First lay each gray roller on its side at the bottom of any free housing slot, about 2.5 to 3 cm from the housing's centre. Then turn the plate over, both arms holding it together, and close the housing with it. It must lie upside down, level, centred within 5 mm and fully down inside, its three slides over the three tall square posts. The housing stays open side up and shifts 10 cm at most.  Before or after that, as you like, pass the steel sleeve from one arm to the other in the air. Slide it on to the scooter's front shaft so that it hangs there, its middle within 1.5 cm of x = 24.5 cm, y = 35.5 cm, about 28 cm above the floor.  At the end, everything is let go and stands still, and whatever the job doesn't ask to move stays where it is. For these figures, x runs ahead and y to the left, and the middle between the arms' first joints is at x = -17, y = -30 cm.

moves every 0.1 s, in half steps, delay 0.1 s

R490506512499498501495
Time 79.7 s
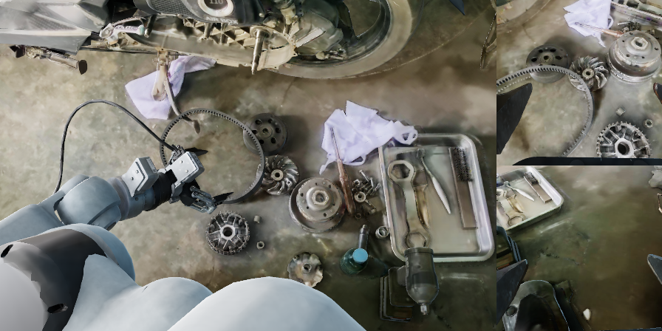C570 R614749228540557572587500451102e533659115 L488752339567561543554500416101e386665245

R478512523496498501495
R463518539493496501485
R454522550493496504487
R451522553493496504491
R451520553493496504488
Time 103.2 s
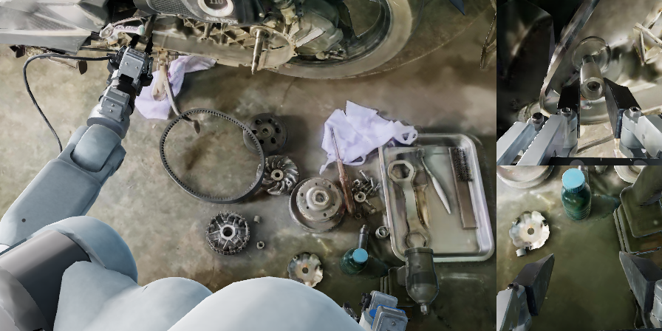C570 R558765275511588546597501475060e611666183 L447737412519517597591533476020e404689261

R503500497 L504502513
R503500497 L504502513
R503502497 L505502512
R504502499 L504502513
R503502497 L502502511
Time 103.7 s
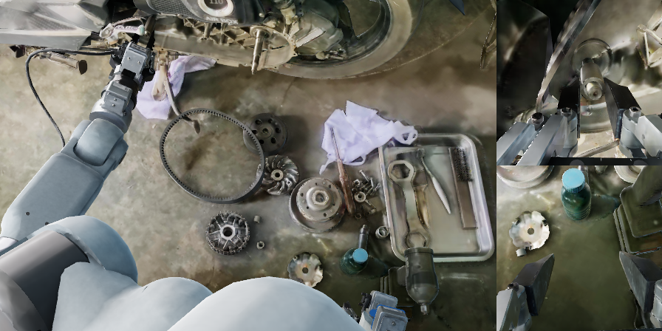C570 R558765275511588546597501475060e611666183 L447738415519517597591533476020e405690263

R503500497 L504502513
R503500497 L505502512
R503502497 L504502507
R504502499
R503502497
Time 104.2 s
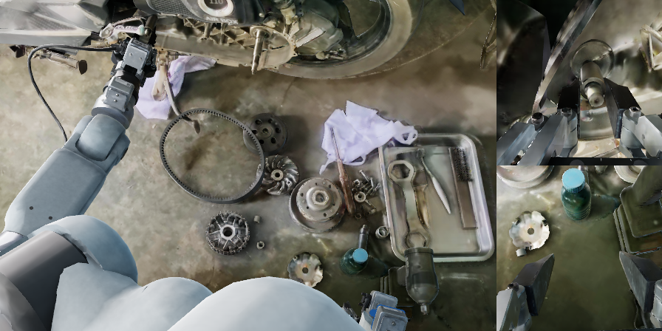C570 R558765275511588546597501475060e611666183 L448738418519517597591533476020e406691265

R503500497
R503500497
R503502497
R504502499
R504502499
R503500497
R503500497
R503500497
R503502497
R503502497
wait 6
L501500501500502500514
L501500501500502500513
L501500501500500500511
hold
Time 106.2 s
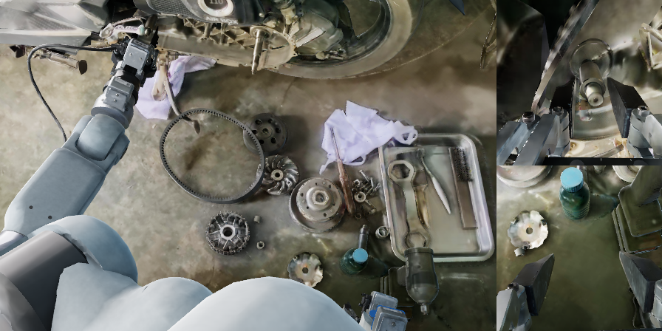C570 R558766275512588546597500475060e611666183 L448739418520517597591533476031e406691265

hold
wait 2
L499496490
L497496481
L494494457
L490496439499502501500
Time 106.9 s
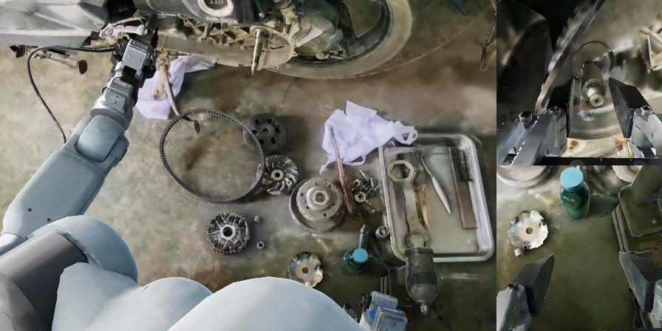C570 R558766275512588546597500475060e611666183 L447738416519516597591533477031e405690263

L501502426494508505500
L509506424493510507500
L511506441493508507500
L521518443490512509500
L533524441488518514500
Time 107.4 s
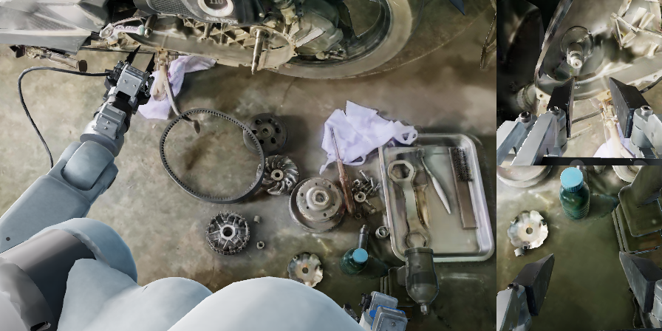C570 R558766275512588546597500475060e611666183 L448739400523522595588536470031e399684253

L531526442488518514500
L535528444485520513500
L540532442482522516500
L535526452487518515500
L538528452488518514500
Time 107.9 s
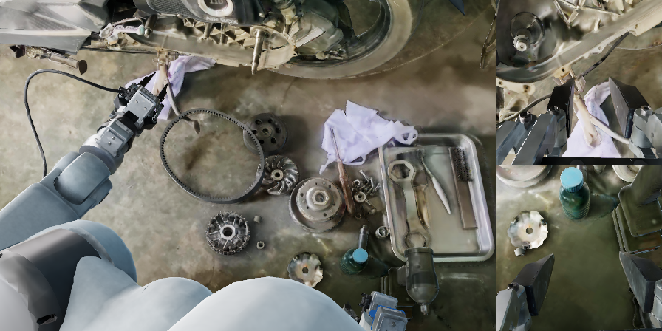C570 R558766275512588546597500475060e611666183 L455745388533537587577542452031e393676251

L542536445484520515500
L535530452485518513500
L537528455487518515496
L541534450485522516500
L537528455487518512500
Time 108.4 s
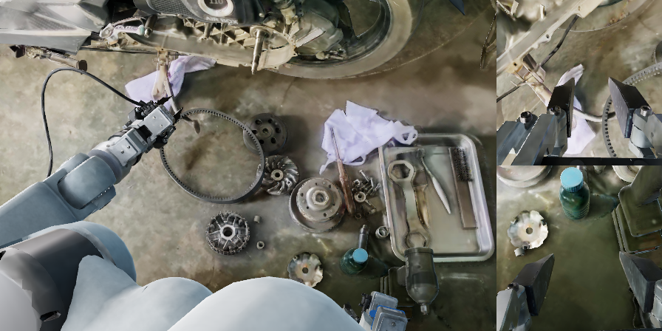C570 R558766275512588546597500475060e611666183 L464753377540551576563544437030e388671254

L533530456485518513500
L541536450482520516500
L536528459488518514500
L539530457487518512500
L542536451484520515500
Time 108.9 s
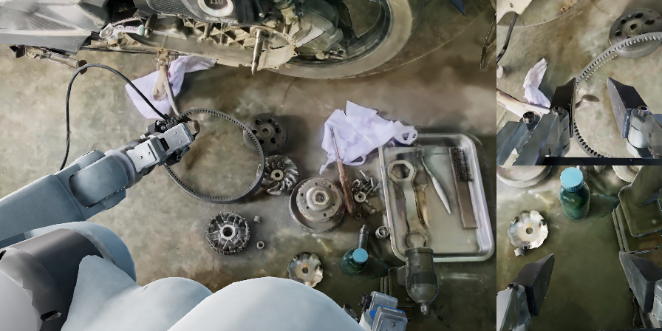C570 R558766275512588546597500475060e611666183 L472761367543565562547543423028e385668262

L537526461487518512500
L537528461487518512500
L539536454485520516500
L536528459488518514500
L539530459487518512495
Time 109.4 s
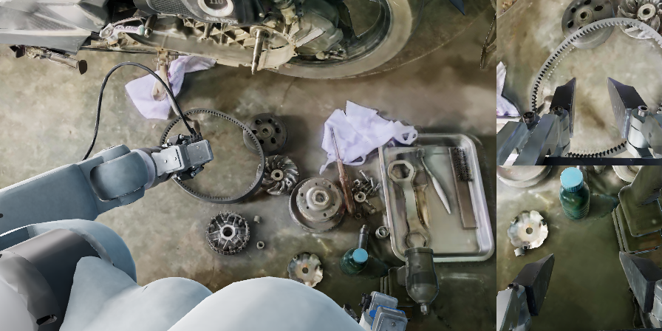C570 R558766275512588546597500475060e611666183 L480769357542578547529537412028e386667273

L540538452482520516495
L533530462487518512500
L533530465488518514500
L535542455484520518500
L534532463487516512500
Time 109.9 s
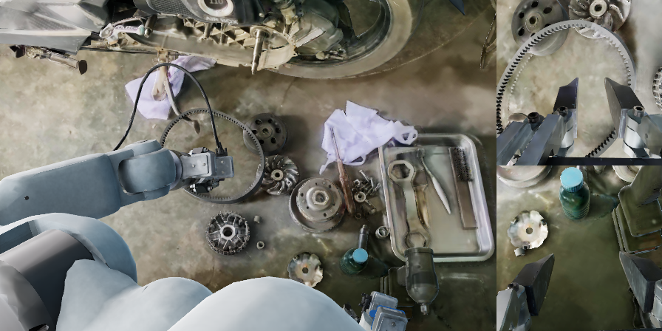C570 R558766275512588546597500475060e611666183 L489777347538588530510528405024e390670285

L531534466488516514500
L532544458484520518500
L531534466487516512500
L528534469488516514500
L529542460485518516500
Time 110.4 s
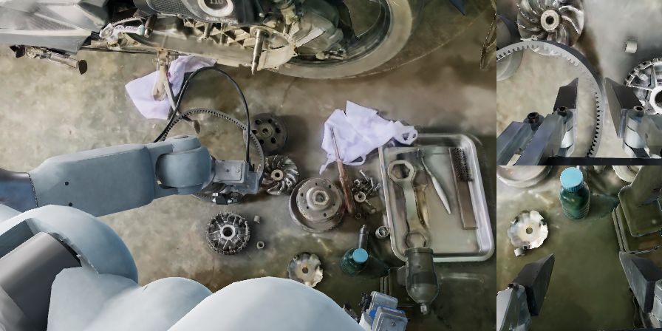C570 R558766275512588546597500475060e611666183 L498785339530594514493517402024e399676297

L533536465487516512500
L524532473490512509500
L517530477492510510500
L515528478492508510500
L512522481493506507500
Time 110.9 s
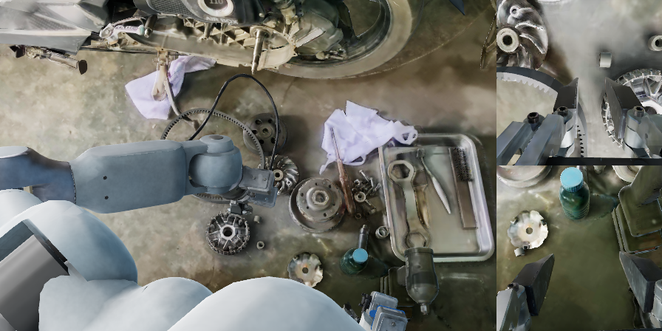C570 R558766275512588546597500475060e611666183 L504792332522598503480507402024e409682304

L508518485494506505500
L503514489496504504500
L505514487497504503500
L503514486497504503500
L505516485496504504500
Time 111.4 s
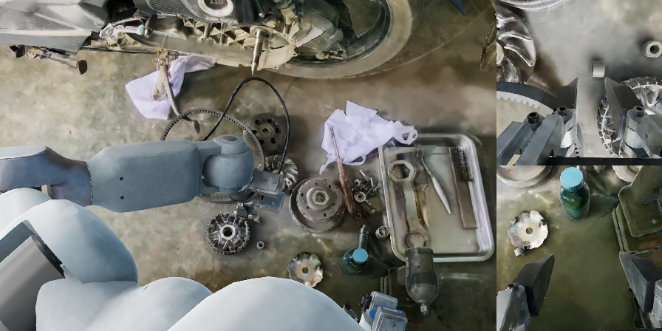C570 R558766275512588546597500475060e611666183 L506796330518598499476503403024e414684306

L506516486496504504500
L505510490
L499506493
L497504494
L497504494
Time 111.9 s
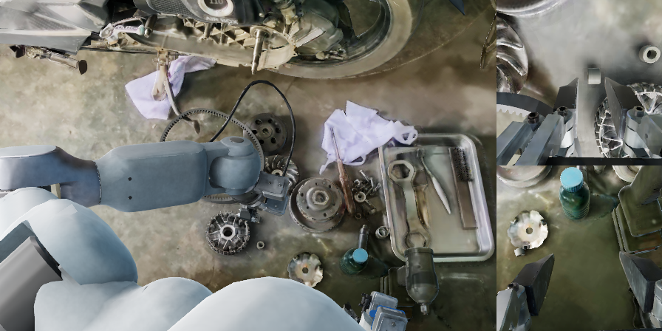C570 R558766275512588546597500475060e611666183 L507797329517599497474501403024e417686306

L497502494
L499502493
L499502493e499506490
L499502493
L499502493
L499500496
L500500494
L500502494
L499502496
L500502494
L499500496
L499500496
L499502496
L499502496
L499502496
L499502496
L499500496
L499500496
hold
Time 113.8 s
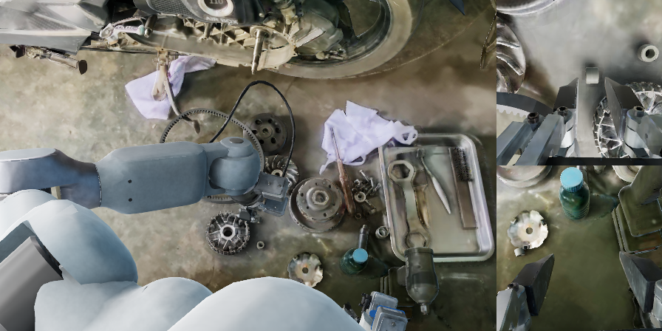C570 R558766275512588546597500475060e611666183 L507798328516599496474501403024e417687305

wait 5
L500512500
L499522499500498500500
L497530500
L496532501
L496524501
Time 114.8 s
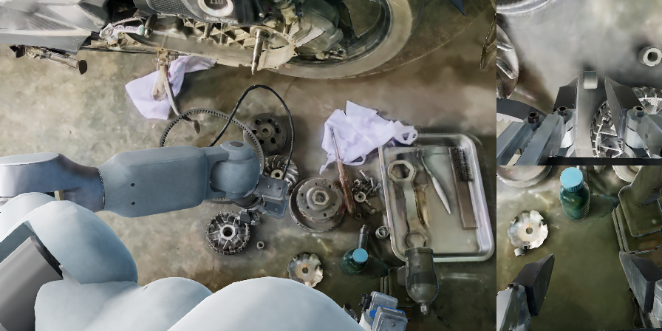C570 R558766275512588546597500475060e611666183 L507801328517599496475501403024e418688304

L497516503e506512483
L500508503e503510486
L499504499
L497502500500498500476
L499502501500498500476
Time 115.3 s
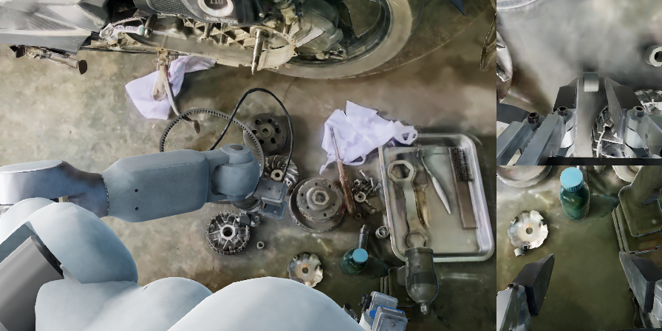C570 R558766275512588546597500475060e611666183 L507804328517599497475501403019e419690302

L499502501500500500485
L500500500500500500488
L500500500500500500488
L500500500500500500488
L499490501
L497480500499498499490
L486462497500492497490
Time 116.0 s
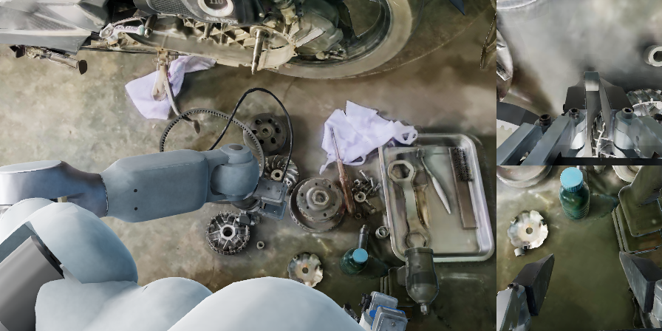C570 R558766275512588546597500475060e611666183 L507803328517598496475501403012e418690300

L478450493500486494490
L465450486500478492490e445502412
L456458481501472489490e444510376
L446476468498466486490
L442488477499466487490
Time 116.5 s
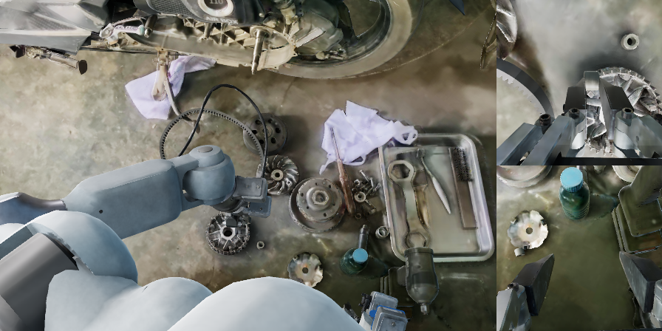C570 R558766275512588546597500475060e611666183 L499793324524597500492502400012e408689285

L446500476499468487490
L453504478501472489490
L463506483499480493490e491494419
L471506489500484494490e500500432
L478506493500484494490
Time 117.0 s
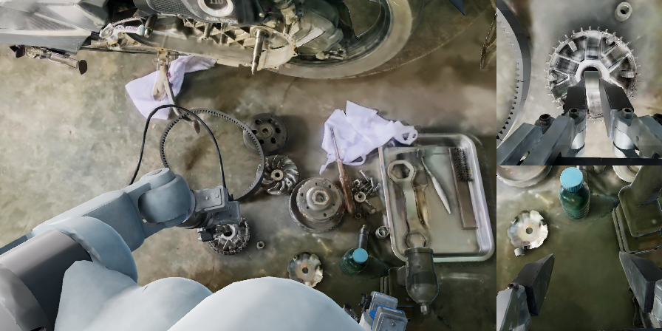C570 R558766275512588546597500475060e611666183 L488793319532595506516501401012e400685263

L479508492500488497490
L485506495500490497490
L485506495500490497490
L489504497500494497490
L490506495500496497490
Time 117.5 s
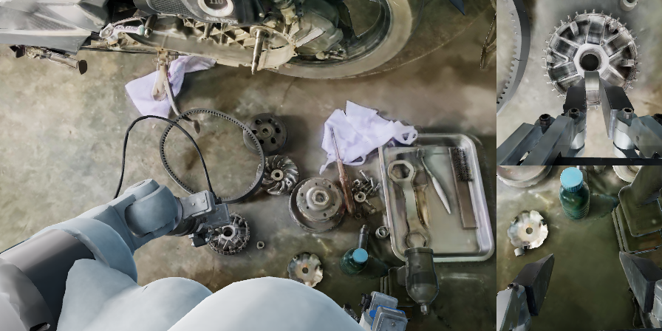C570 R558766275512588546597500475060e611666183 L484795317535593510525501403013e400685253

L489508497500494497490e510504469
L486512494499492499490e513504464
L490508495
L494504500
hold
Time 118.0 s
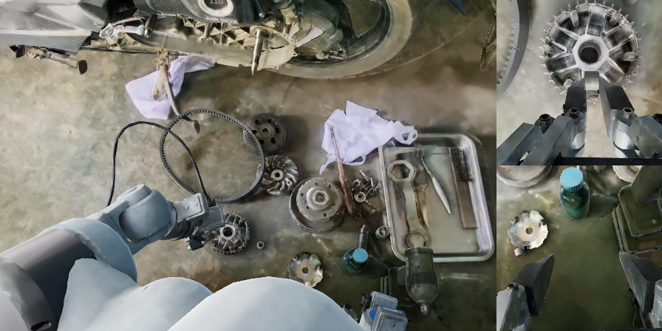C570 R558766275512588546597500475060e611666183 L482796317536593511529500404013e402685249

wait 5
L500502500
L500504500
L500504500
L500504500500498500490
L501506501e510506488
L501506501e510506488
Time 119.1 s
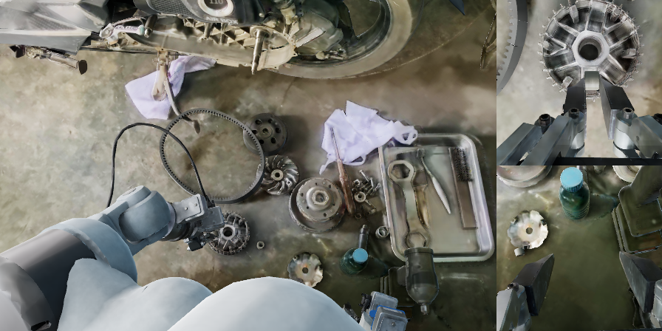C570 R558766275512588546597500475060e611666183 L482797317535593511529500404013e402685249

L501504501
L501504501
L503504500
L503504500
L501506499
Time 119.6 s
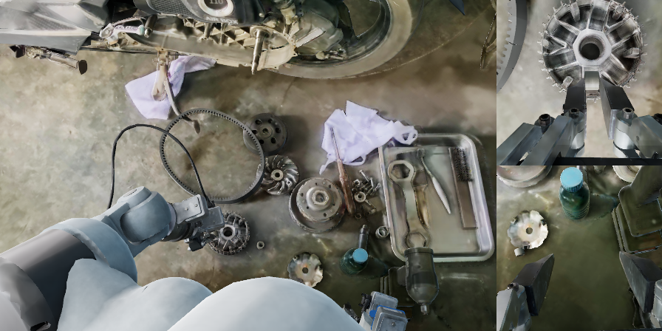C570 R558766275512588546597500475060e611666183 L482798317535593511530500405013e404686247

L500508500
L501510501
L501508501
L503504500
hold
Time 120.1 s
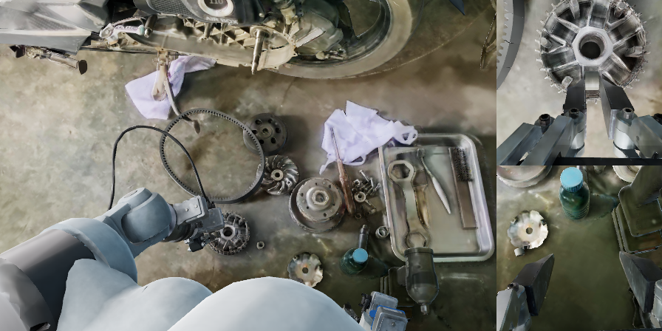C570 R558766275512588546597500475060e611666183 L482800317535593511530500404013e404687248

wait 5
L500500500500500500514
L500500500500500500507
L500500500500500500505
hold
hold
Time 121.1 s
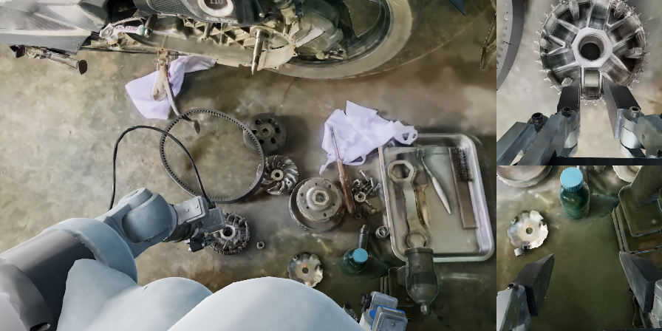C570 R558766275512588546597500475060e611666183 L482800317535593511530500404020e404687248

hold
L500492500
L500484500
L504480496
L509480495
L528480483500504500500
L545480470500508500500
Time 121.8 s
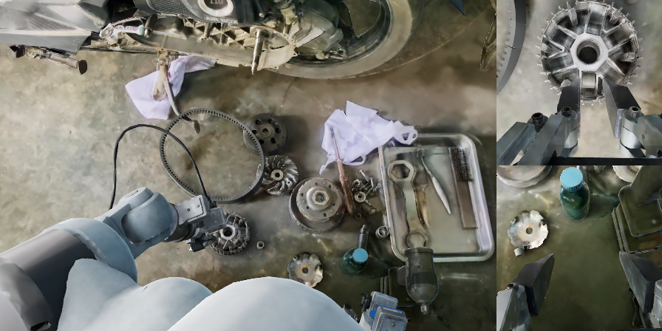C570 R558766275512588546597500475060e611666183 L484797316535593511529501404020e404687247

L563484459500510500500
L568490462500510500500
L557494470499508499500
L554496470500508500504
L555498466501508501500e527518491
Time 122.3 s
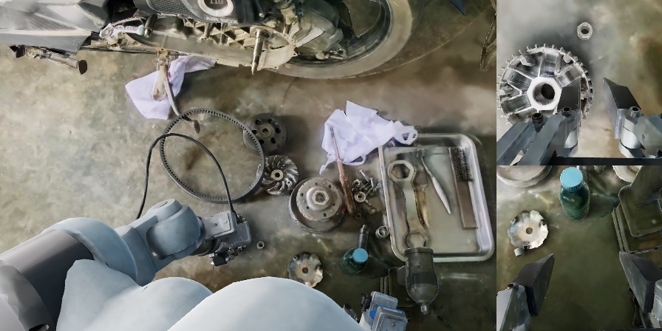C570 R558766275512588546597500475060e611666183 L496795308535593508522500403020e407689247

L554496467499506499500e527518489
L554498467499506499500
L557500467500508500500
L553500466499508499500
L550502468500508500500
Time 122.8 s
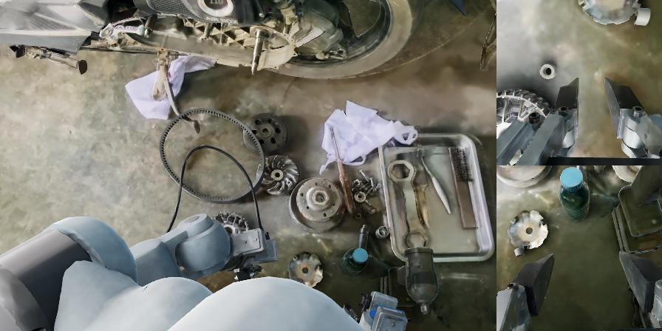C570 R558766275512588546597500475060e611666183 L511795298535593506515500401023e415694246

L550506468500508503500
L551504464497508500500
L540504472
L528506480501504501500
L529504476499504501500
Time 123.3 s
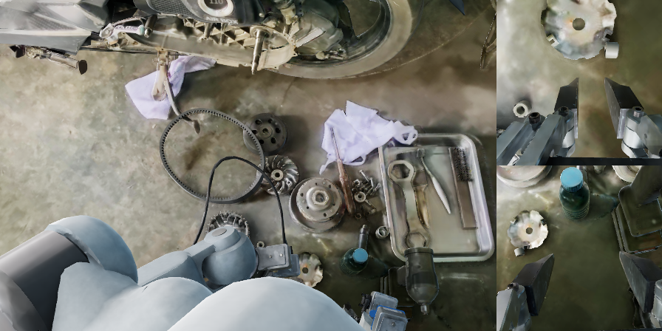C570 R558766275512588546597500475060e611666183 L520796293534594505510501401023e422697243

L524504481
L519504488497502500500
L510504491
L509504492500502500500
L510504491
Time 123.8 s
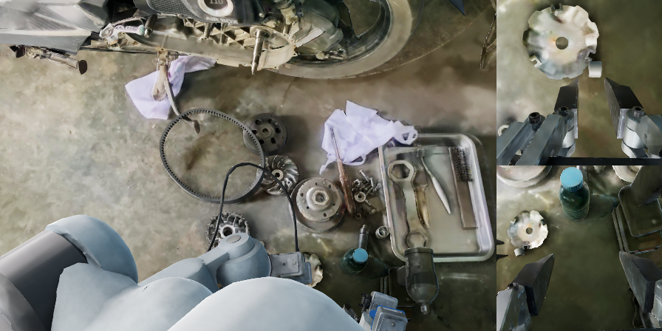C570 R558766275512588546597500475060e611666183 L525797289534594503508500400023e427699240

L513504491500502500500
L512504492
L506502495
hold
hold
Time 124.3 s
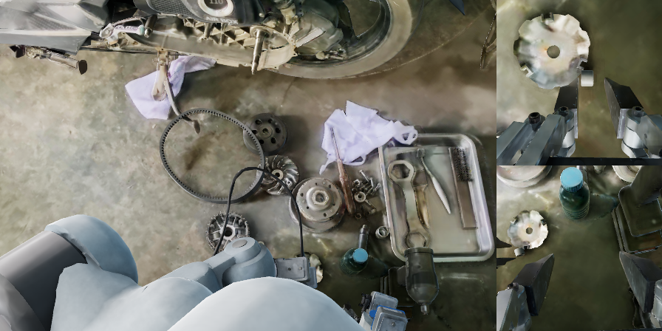C570 R558766275512588546597500475060e611666183 L527797288534594503507501400023e429700240

hold
L500512500499504501500
L500522503500508500500
L498530504501506501500
L493532501
L499522499
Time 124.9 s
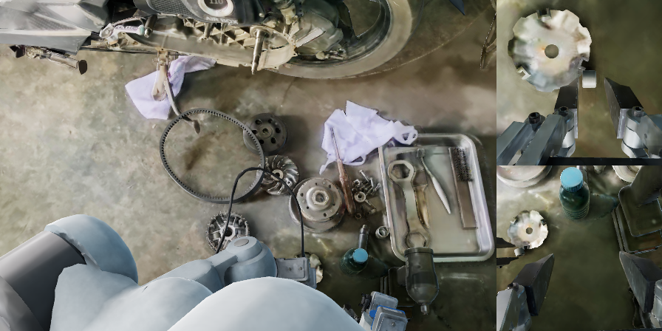C570 R558766275512588546597500475060e611666183 L527802288534594502504501400023e430701242

L500514497
L501506501e494502514
Le492500512
L497500503500502500477
L497500500500502500477
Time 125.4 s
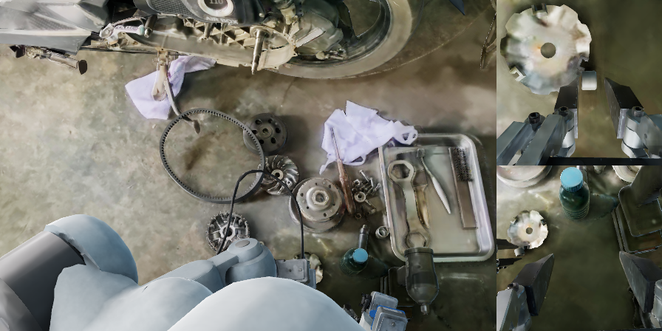C570 R558766275512588546597500475060e611666183 L527804288534594502504501400015e430701244

L499500501500500500485
L499500501500500500488
L499500501500500500488
L500500500500500500488
L497488503500502500490
L494476505
L481456520501514499490
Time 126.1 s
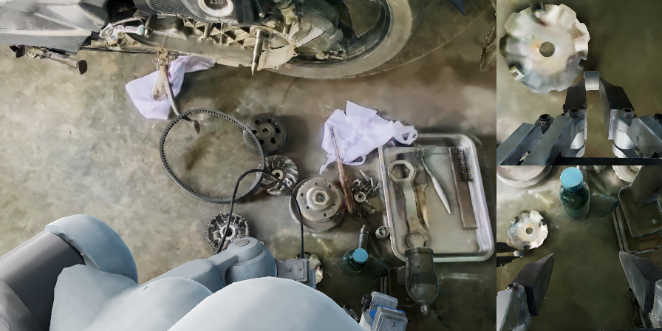C570 R558766275512588546597500475060e611666183 L527803288534594501503500400013e428701245

L467446530500522497490
L454452547501530499490
L454464547501534499490
L464478541501524499490e473490541
L466486539501524499490e480490532
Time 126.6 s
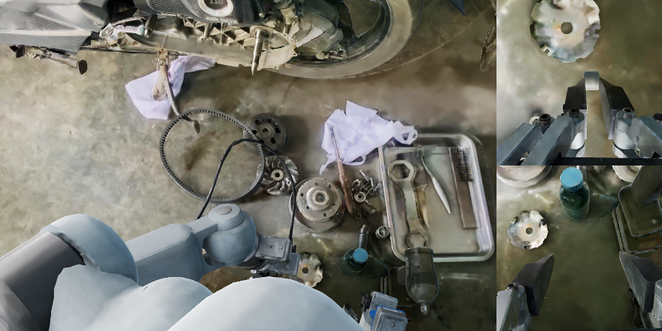C570 R558766275512588546597500475060e611666183 L517793296533594493481500402013e417698259

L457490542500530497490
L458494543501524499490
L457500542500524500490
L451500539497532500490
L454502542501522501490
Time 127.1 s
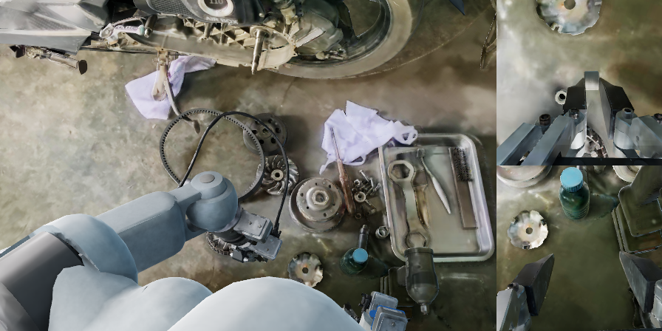C570 R558766275512588546597500475060e611666183 L509791304533593484458500409013e411694270

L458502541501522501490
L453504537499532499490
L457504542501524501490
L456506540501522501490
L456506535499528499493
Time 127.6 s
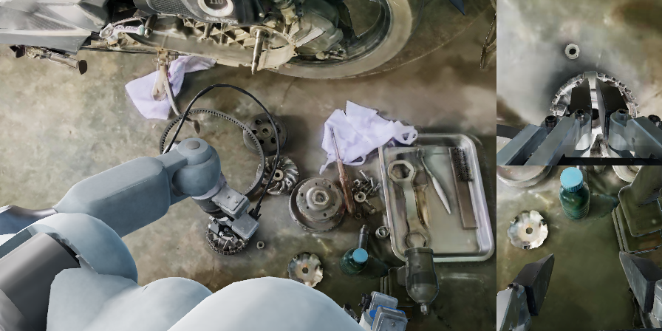C570 R558766275512588546597500475060e611666183 L498792314529593478438501421003e408690282

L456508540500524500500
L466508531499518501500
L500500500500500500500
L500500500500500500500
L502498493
